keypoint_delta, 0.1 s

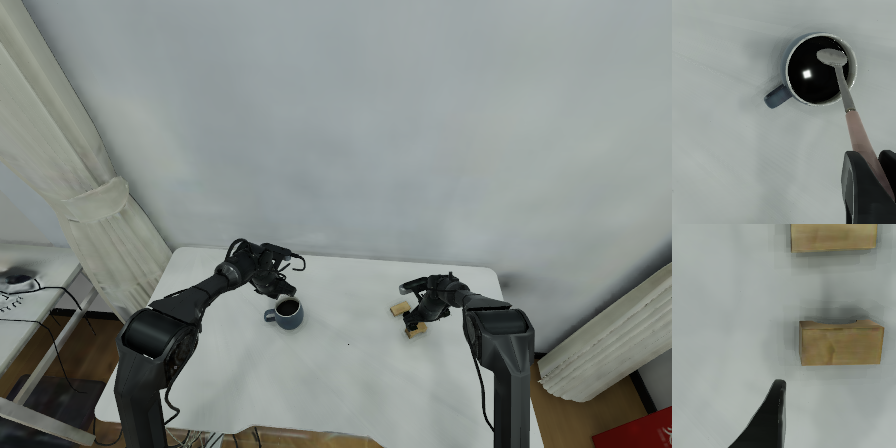R 254 946 468, -4 100 6, 92 1 39, 84. L -163 803 481, 7 98 18, 93 0 -36, 12. Camera 1036, 0 74 67, 100 0 0

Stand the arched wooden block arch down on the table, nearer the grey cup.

R498520508496501499505501502 L499523501488500504511500495
